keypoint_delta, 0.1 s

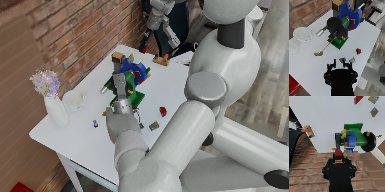R -7 725 986, -29 95 15, -47 -1 -88, 26. L -78 833 683, -5 75 66, 97 -11 20, 27. Camera 983, 0 73 68, 100 0 0

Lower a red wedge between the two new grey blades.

R477495478486498480511499526 L500500500496501499504500501
